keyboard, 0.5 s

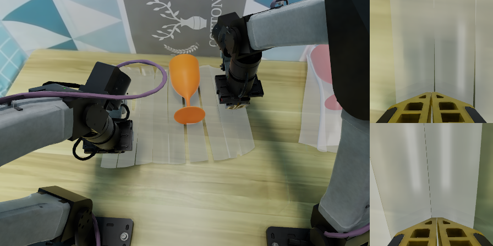R 107 536 405, -1 100 9, 100 0 7, 0. L -174 524 292, -4 95 30, 100 3 2, 0. Camera 551, -3 83 55, 100 3 0

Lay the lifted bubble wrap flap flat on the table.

R> d13 r46 s6 i1 z12 L> a19 r38 w24 k1 z26
